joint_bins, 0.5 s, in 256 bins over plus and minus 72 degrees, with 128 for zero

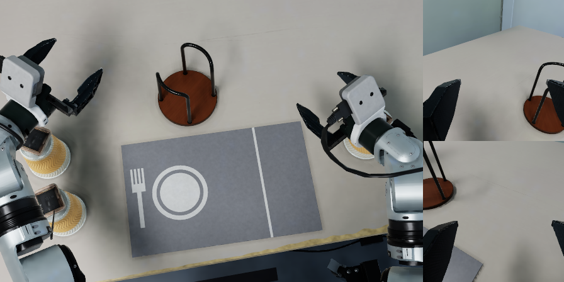R joints -32 -38 -7 7 16 36 40, 404 -179 103, 80 49 -35, 53 -85 3, 82. L joints -64 37 7 54 -15 11 -59, 459 188 189, 76 -64 -13, -65 -76 1, 82. Camera 73 32 938, 31 -3 -95, -11 -99 0

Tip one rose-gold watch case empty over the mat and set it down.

136 113 115 111 137 146 135 220 174 127 140 42 117 176 161 218
